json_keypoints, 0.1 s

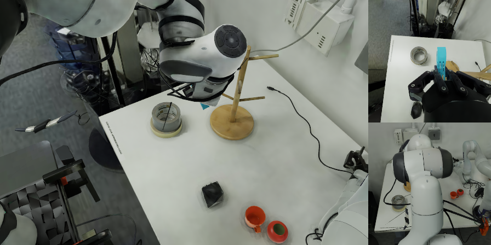R 631 127 220, 11 46 -88, 99 0 13, 23. Camera 288 -407 865, 29 55 -78, 88 -47 0
{"arm": {"points": [616.9, 71.0, 325.2, 609.4, 126.5, 216.9, 651.7, 126.6, 222.5]}}

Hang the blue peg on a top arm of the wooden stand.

{"arm": {"points": [628.6, 70.0, 344.0, 634.5, 141.1, 247.0, 654.1, 136.9, 247.2]}}
